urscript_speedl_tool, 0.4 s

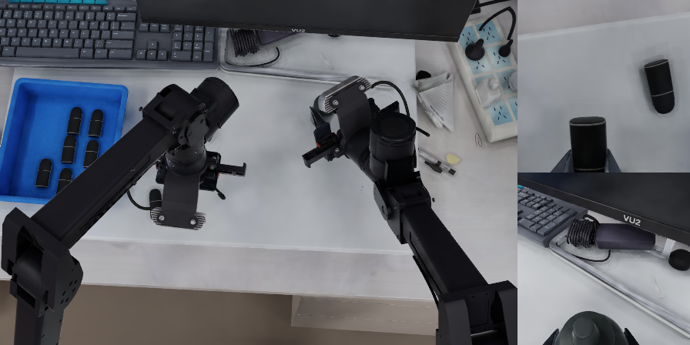R 107 1007 469, -48 40 78, 85 0 52, 38. L -107 1035 351, -2 100 -5, -99 -1 14, 20. Camera 1110, 0 94 34, 100 0 0

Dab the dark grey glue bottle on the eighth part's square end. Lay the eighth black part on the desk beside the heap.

speedl(in_tool([0.013, -0.013, -0.004, 0.05, 0.08, -0.04]), a=5) # right
rq_move(183) # right
speedl(in_tool([-0.004, -0.005, -0.008, 0.13, 0.01, -0.11]), a=5) # left
rq_move(232) # left
